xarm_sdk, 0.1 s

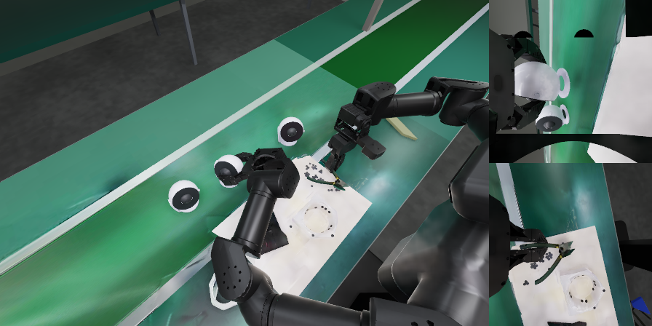R 318 -182 62, -14 5 -99, 22 97 2, 13. L 589 145 92, 76 32 -57, -33 94 9, 92. Camera 232 367 807, 39 -35 -85, -67 -75 0
right.set_servo_cartesian([318.2, -181.7, 62.4, 178.9, -8.5, 167.2])
right.set_gripper_position(104)
left.set_servo_cartesian([588.5, 145.1, 91.7, 171.4, 54.5, -167.8])
left.set_gripper_position(723)

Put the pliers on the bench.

right.set_servo_cartesian([265.9, -206.9, 69.2, 179.5, -9.5, 177.6])
right.set_gripper_position(0)
left.set_servo_cartesian([588.5, 145.1, 91.6, 171.4, 54.5, -167.8])
left.set_gripper_position(397)
